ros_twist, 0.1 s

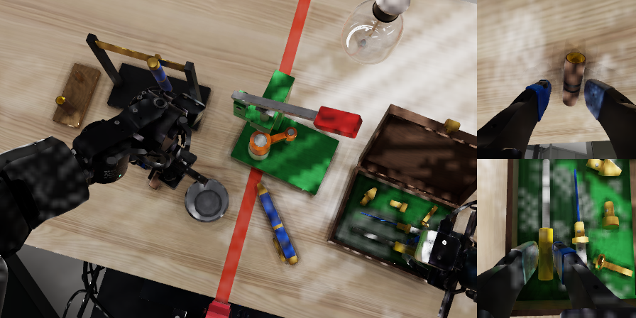R 241 -261 21, 11 61 -79, 99 -11 5, 13. L 257 144 16, -15 9 -99, -27 -96 -5, 31. Camera 135 -21 818, 21 6 -98, 27 -96 0

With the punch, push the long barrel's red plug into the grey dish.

right_twist: {linear: {x: 0.000, y: 0.000, z: 0.000}, angular: {x: 0.00, y: 0.00, z: 0.00}}
right_gripper: {position: 0.000}
left_twist: {linear: {x: 0.000, y: 0.003, z: 0.000}, angular: {x: -0.01, y: 0.01, z: 0.06}}
left_gripper: {position: 0.000}
